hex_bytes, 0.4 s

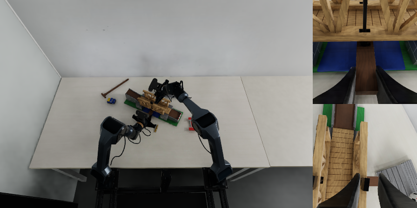R -5 919 658, -41 80 44, 44 -25 86, 23. L -59 1043 556, 39 48 78, 89 1 -46, 23. Camera 1070, -1 85 53, 100 1 0

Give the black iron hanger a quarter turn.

800800800800800800C528468007DE800800800FFF
